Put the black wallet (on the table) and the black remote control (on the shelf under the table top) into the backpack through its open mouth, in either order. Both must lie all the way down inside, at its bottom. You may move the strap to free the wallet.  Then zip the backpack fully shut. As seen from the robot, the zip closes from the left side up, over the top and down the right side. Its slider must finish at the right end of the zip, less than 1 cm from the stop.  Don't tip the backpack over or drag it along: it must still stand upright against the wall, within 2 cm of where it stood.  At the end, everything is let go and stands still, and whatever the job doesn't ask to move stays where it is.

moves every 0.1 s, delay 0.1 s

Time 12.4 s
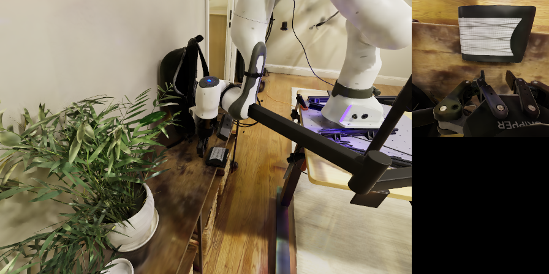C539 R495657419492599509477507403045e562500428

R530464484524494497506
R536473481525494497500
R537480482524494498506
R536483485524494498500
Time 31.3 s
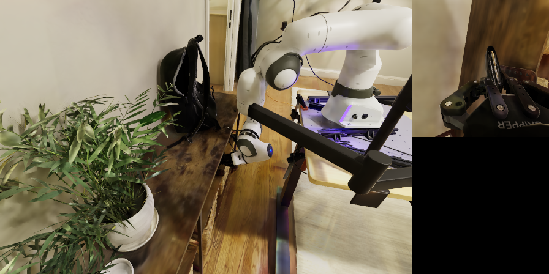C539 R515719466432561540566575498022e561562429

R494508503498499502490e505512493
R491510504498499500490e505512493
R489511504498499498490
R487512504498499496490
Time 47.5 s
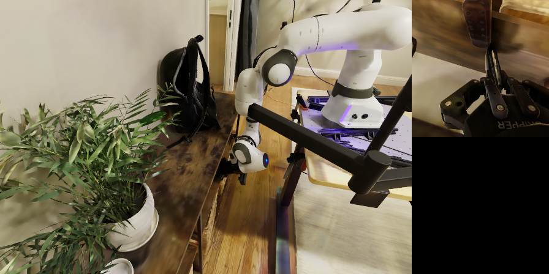C539 R507723452430561537476529407022e563566438

R506505507
R506505506
R506505506
R506505506
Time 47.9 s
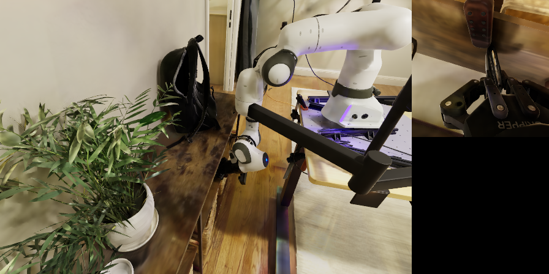C539 R507723452430562537476528407022e563566438

R506505505
R506505505
R506505505
R506505505
R506505505
R506505505
R506505505
R506505505
R503500499
R500496493
R504496491
R508496489
R509497493
R510497497
R510497501
R510497504
R511497507
R512497510
R512497510
R513497512
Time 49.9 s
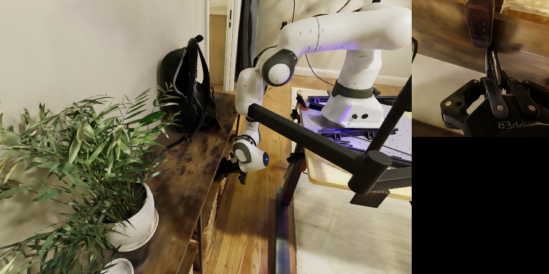C539 R508723452430562536476527407022e563566438

R513497514
R512497512
R512497512
R511497511
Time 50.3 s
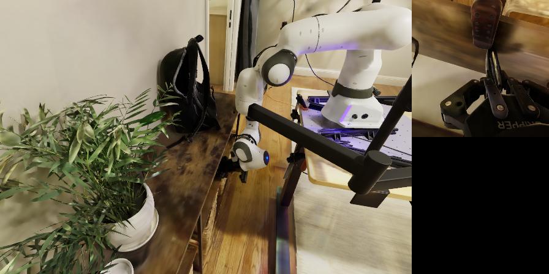C539 R509723454430562536476528407022e563566438

R510496509e498493509
R509496508e498493509
R508496507
R508496505
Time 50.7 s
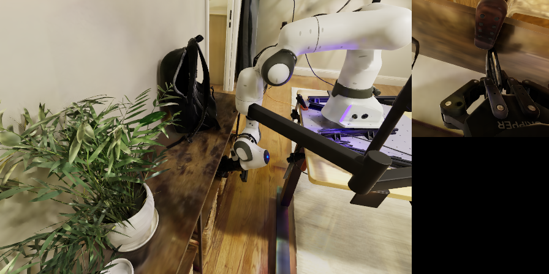C539 R510723456430562536476528407022e563566439

R507496503
R507496501
R506496500
R504495499
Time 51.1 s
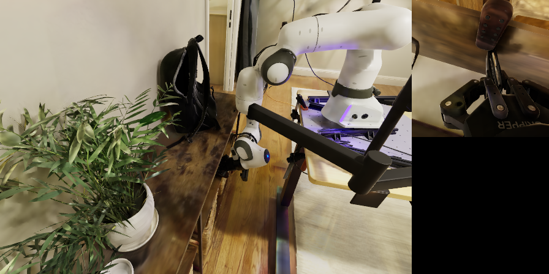C539 R511723458431563537476528407022e563565440

R501495497
R498496496
R496496496
R494497497
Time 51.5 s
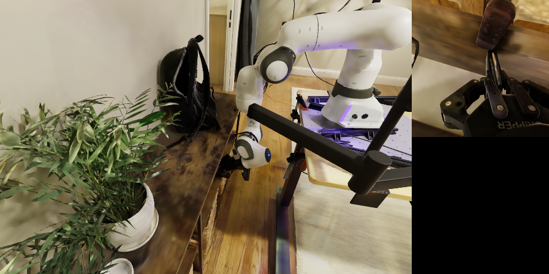C539 R513723457433564537476528407022e563564441

R495497499
R496498501
R498499501
hold
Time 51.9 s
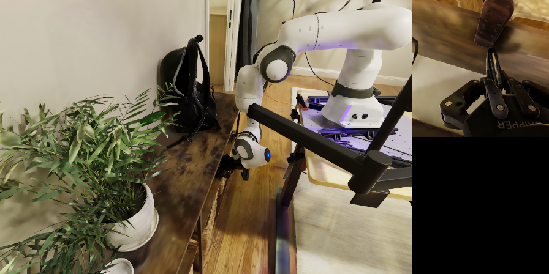C539 R512722457432563537476528407022e562563441

hold
hold
hold
R498498498
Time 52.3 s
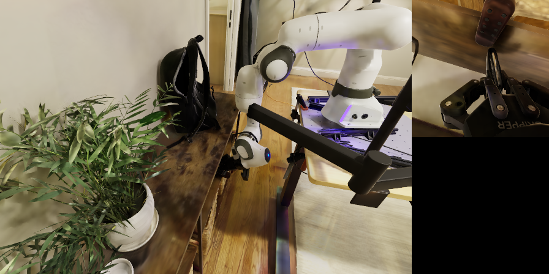C539 R512722457432563537476528407022e562563441

R497495495
R497484489
R497473483
R508462482500500496490
R519453484500501493490
R533458497501502488490e486443509
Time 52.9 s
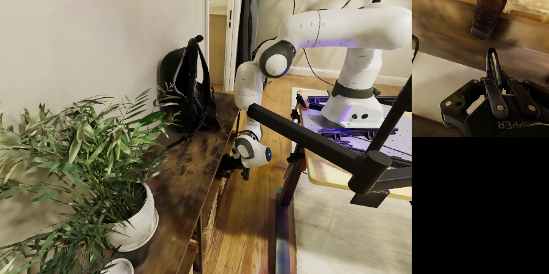C539 R511717453432564536477528407022e560558440

R543466509501503483490e490447515
R546475516501503481490
R549480521501504479490
R549481521501504479490
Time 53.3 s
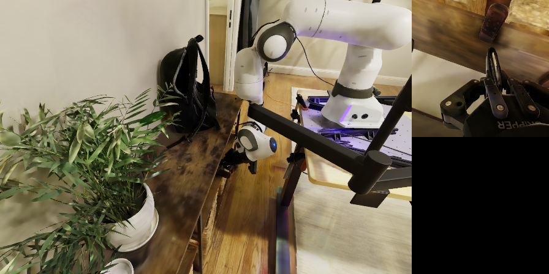C539 R523708454442573537482532407022e557544443

R548482520501504479490
R547479517501504479490e499466510
R547477515501504480490
R546476514501505480490
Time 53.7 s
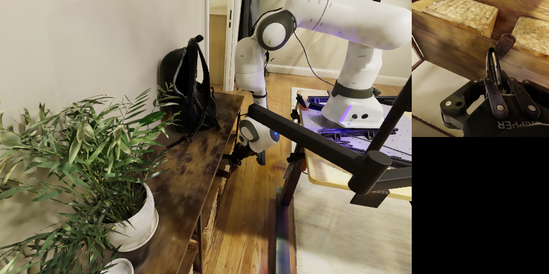C539 R535705459456581539487537408022e557537446

R553468515501505477490
R558461515500505474490
R558449514500506473490
R555439513500506474490
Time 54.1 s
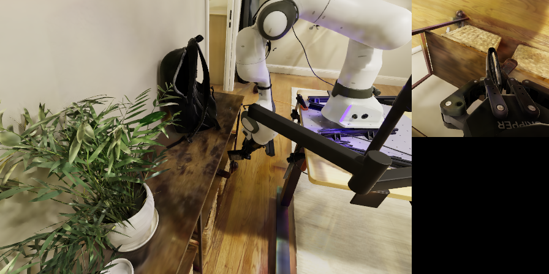C539 R554697464481589541494541409022e557526447

R542428513500506479490e510431490
R531420513501506484490e515425487
R518415516503506490490
R511412520505507493490
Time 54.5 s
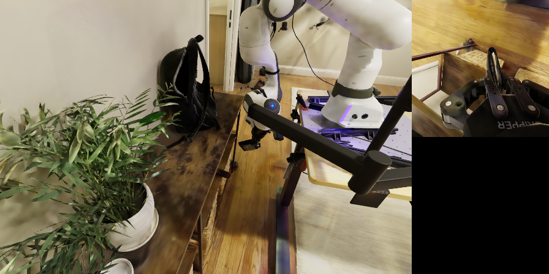C539 R566679470501590543499543410022e560509445

R504412523508507497490
R500412524510508500490
R497414524512509503490e545423486
R497414526513510504490e552426490
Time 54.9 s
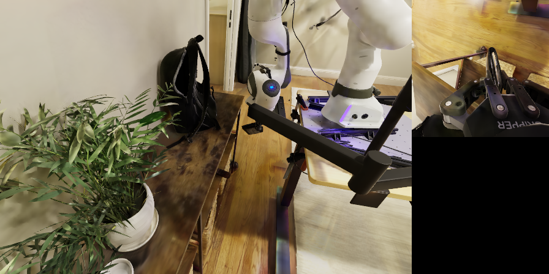C539 R568659477507586550496551414022e566492441

R497414528515513505490
R498412528515516505490
R498414521513520504490
R498416513511524504490
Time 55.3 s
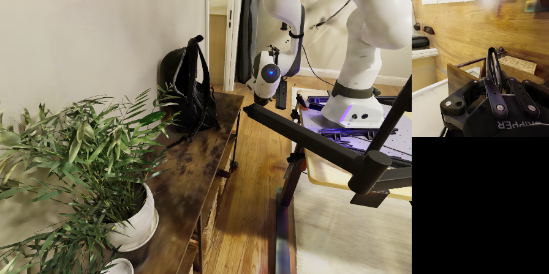C539 R568637486512578562485563424022e579475439

R497426501505526504490
R497435493501527505490
R496448484496527505490
R495457478493527506490
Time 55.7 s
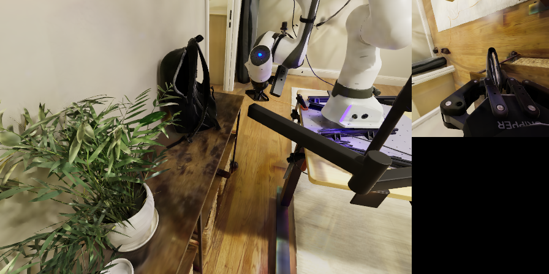C539 R569618488527574562466567434022e595462438

R493466472490527506490
R491472470488526506490
R490477470486525506490
R488480472486525507490
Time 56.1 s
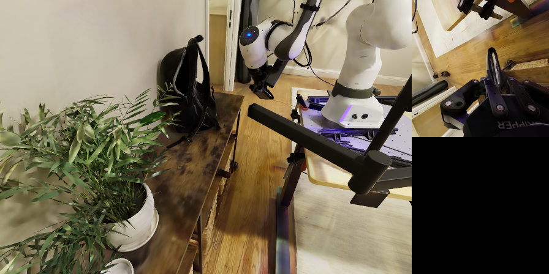C539 R570610480539580546447560440022e606457437

R486483474485525507490
R485485476485525508490
R483487477484524508490
R482489478484524508490
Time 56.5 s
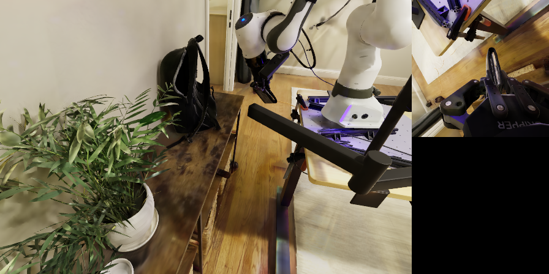C539 R571607472543587523431548446022e611455438

R482491480484524507490
R481493481484524507490
R481495482483524507490
R481497483483524507490
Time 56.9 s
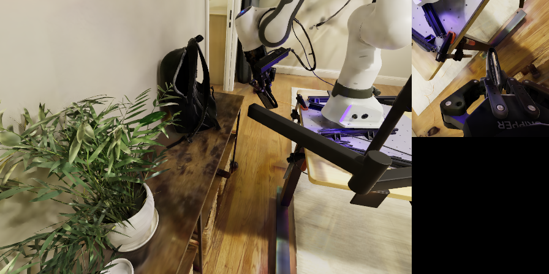C539 R570607464541591498417536457022e613454439

R481501483483524506490
R481504484483524506490
R481510483483524505490
R482514484483524504490
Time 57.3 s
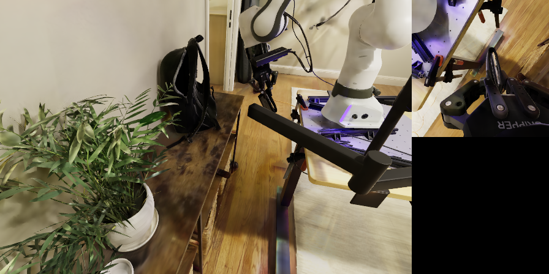C539 R569608456531590470407523473022e611455441

R481518484483525503490
R480520484483525503490
R478524485484526503490
R475526486485526503490
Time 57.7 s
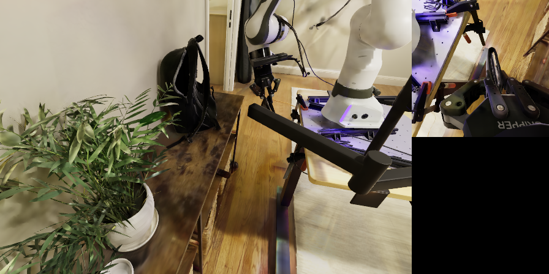C539 R569613449521585451402518490022e606457443

R472531488487527503490
R470534489488527503490
R466540491491528503490
R464544493493529502490
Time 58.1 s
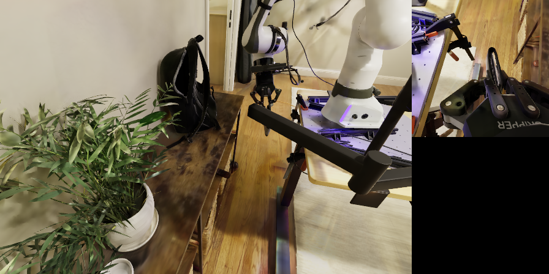C539 R566621442504577437402516513022e597462446

R469535499496521501490
R469539504499520500490
R466542506501521499490
R466540507502520499490
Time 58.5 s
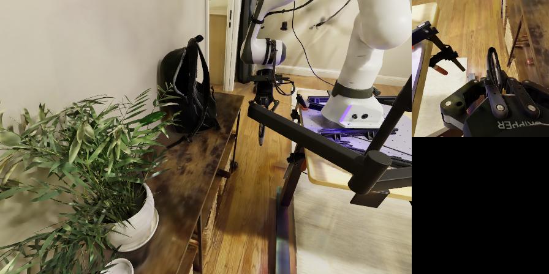C539 R561631438488573433408517535022e586471450

R469546509504519499490
R470551511506519498490
R470555512508520498490
R474558515509519498490
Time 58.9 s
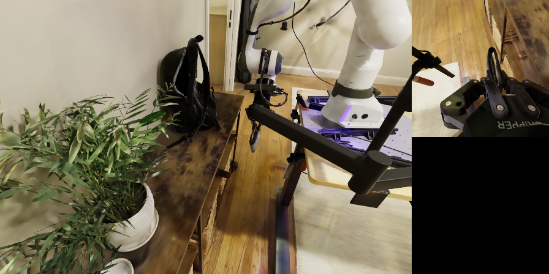C539 R556641437479575437414517548022e579478452

R478560518510517498490e469547515
R482560521510515498490e472548514
R485550520509512498490
R488544522508510499490
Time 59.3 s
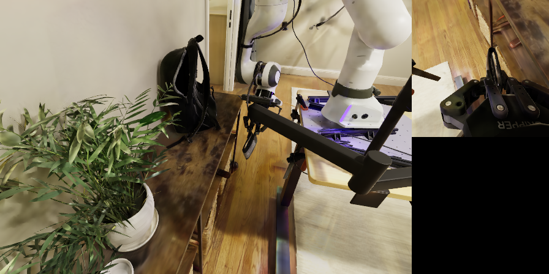C539 R552656439471580447423514562022e572489454

R490538522508508499490
R491533522508507500490
R492530521507506500490
R493526520507505500490
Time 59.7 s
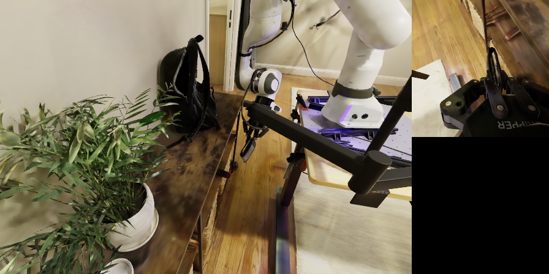C539 R552664442469582452426510566022e568496456

R493523519506505499490
R493521519506505499490
R493520519506505499490
R493519519506505499490
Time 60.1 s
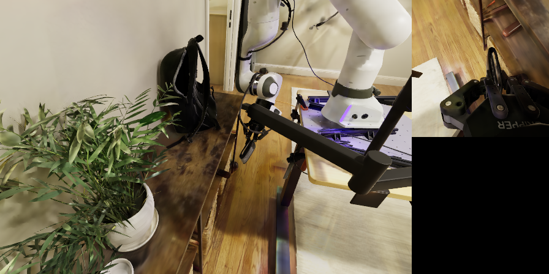C539 R553667443468583455427509567022e566499456

R494519518506504499490
R494517517505504499490
R494514515505504499490
R494512514504504499490
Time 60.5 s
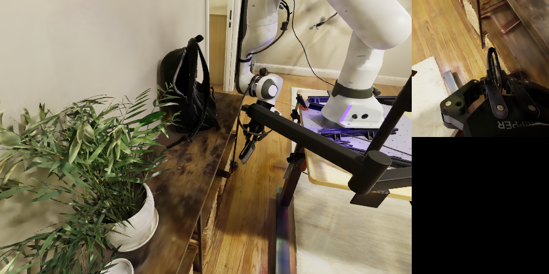C539 R553669444467584457427507568022e566501457

R494510514504503499490
R493509513504503499490
R493509513504503499490
R494508511503503499490
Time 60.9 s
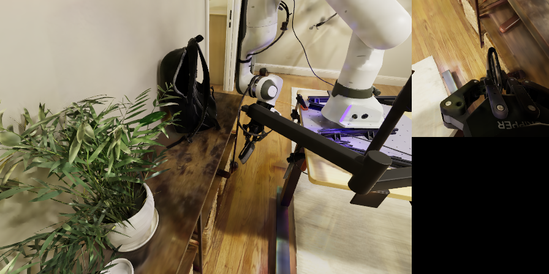C539 R552670445467585458428506569022e565502457

R497506507
R499504503
hold
hold
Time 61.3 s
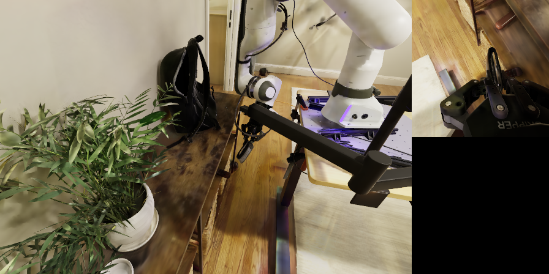C539 R551673448466586461430505571022e565503457

hold
R500498499
R500498499
R500498499
R500498499
R500498499
R500498499
R500498500
R500498500
R500498500
R503508507502500500490
R506518514505501501490
R509530521508500501490
R511542526509500502490
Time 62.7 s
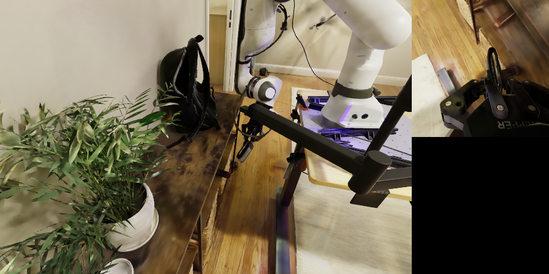C539 R552674450466587463431503572022e564505457

R511546525509499502490
R509551526509499502490
R507552527509498503490
R504550526508498504490
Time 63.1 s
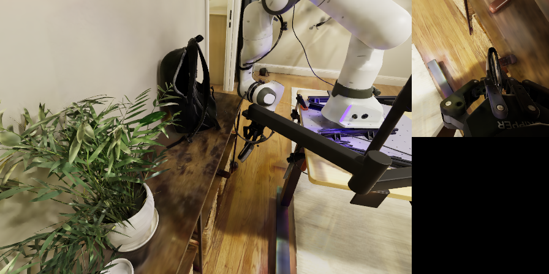C539 R555683457465590472431496572022e562513457

R502550527508498505490
R501551527508498505490
R500549526508498505490
R499551527508498505490
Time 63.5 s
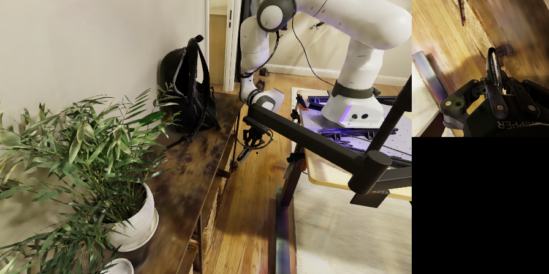C539 R556695465463590480431487571022e560525458

R498552527509497506490
R497550526508497506490
R497552526509497506490
R496552526509498506490
